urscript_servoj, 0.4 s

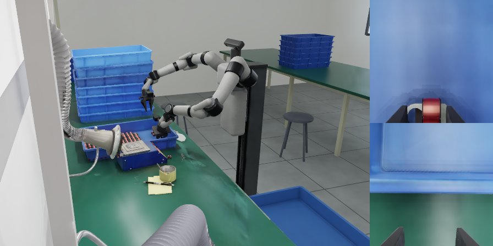R joints -38 77 -42 -83 14 -18 -75, 418 -385 135, -2 42 -91, 100 5 0, 30. L joints -42 14 -68 -88 16 45 -32, 418 -118 29, 4 -49 -87, -100 -8 0, 22. Camera 890 1714 818, -31 -89 -34, -94 33 0
servoj([-0.6665, 1.3486, -0.7247, -1.4444, 0.2493, -0.3178, -1.3079]) # right
rq_move(169) # right
servoj([-0.7397, 0.2419, -1.1797, -1.5431, 0.2753, 0.7832, -0.5653]) # left
rq_move(192) # left

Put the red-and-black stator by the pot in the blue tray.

rq_move(168) # right
servoj([-0.7433, 0.2412, -1.1832, -1.5396, 0.2690, 0.7742, -0.5744]) # left
rq_move(142) # left
